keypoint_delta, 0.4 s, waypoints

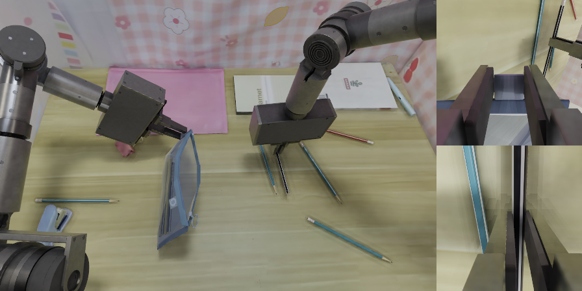R 154 549 302, 0 100 1, 99 0 13, 6. L -79 501 318, 81 58 -4, 58 -80 17, 16. Camera 586, 2 87 49, 100 -2 0

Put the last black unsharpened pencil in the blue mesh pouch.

R421398480433483512419495503 L500500500490513498509487503
